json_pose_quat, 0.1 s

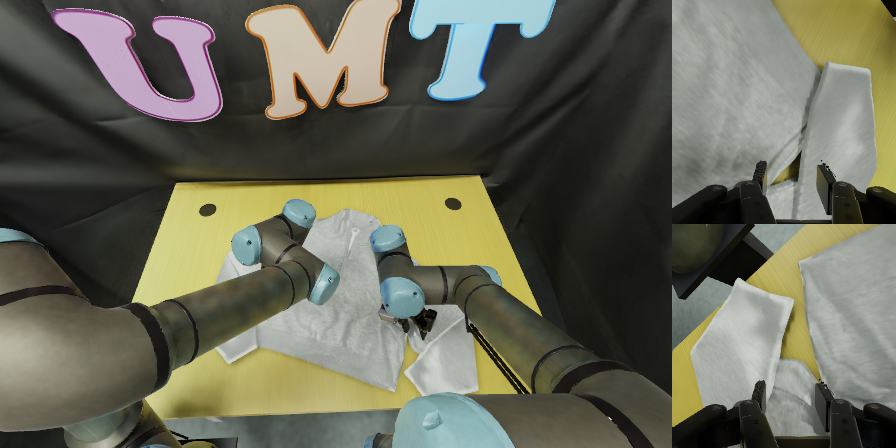R 294 -244 72, -34 -30 -89, 48 75 -44, 44. L 410 162 73, -21 40 -89, -44 78 45, 44. Camera 15 -21 901, 61 -3 -79, -4 -100 1
{"right": {"position": [0.294, -0.244, 0.072], "rotation": [0.119, -0.287, -0.929, 0.201], "gripper": 0.044}, "left": {"position": [0.410, 0.162, 0.073], "rotation": [0.052, 0.245, -0.941, -0.226], "gripper": 0.044}}

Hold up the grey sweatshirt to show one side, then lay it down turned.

{"right": {"position": [0.307, -0.247, 0.076], "rotation": [0.114, -0.258, -0.940, 0.191], "gripper": 0.043}, "left": {"position": [0.426, 0.159, 0.077], "rotation": [0.050, 0.276, -0.936, -0.213]}}
